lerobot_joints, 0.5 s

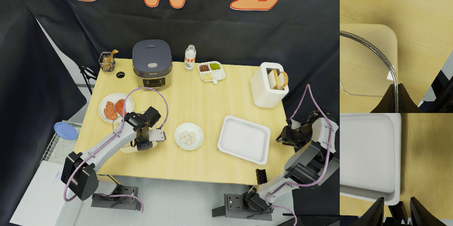R joints -36 104 85 -75 -14 -20, 279 -468 128, 7 24 -97, -27 -93 -25, 29. L joints -33 82 67 -71 -2 39, 215 183 149, 7 -1 -100, -95 -31 -7, 2. Camera -100 49 1009, 49 3 -87, 7 -100 0
{"right_j1.pos": -35.8, "right_j2.pos": 104.2, "right_j3.pos": 84.6, "right_j4.pos": -75.3, "right_j5.pos": -13.6, "right_j6.pos": -20.1, "right_grip.pos": 33, "left_j1.pos": -33.0, "left_j2.pos": 82.5, "left_j3.pos": 67.1, "left_j4.pos": -71.1, "left_j5.pos": -1.9, "left_j6.pos": 39.0, "left_grip.pos": 2}

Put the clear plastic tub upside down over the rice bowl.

{"right_j1.pos": -35.8, "right_j2.pos": 104.2, "right_j3.pos": 84.6, "right_j4.pos": -75.3, "right_j5.pos": -13.6, "right_j6.pos": -20.1, "right_grip.pos": 33, "left_j1.pos": -34.0, "left_j2.pos": 83.1, "left_j3.pos": 71.1, "left_j4.pos": -70.8, "left_j5.pos": -3.1, "left_j6.pos": 37.2, "left_grip.pos": 1}
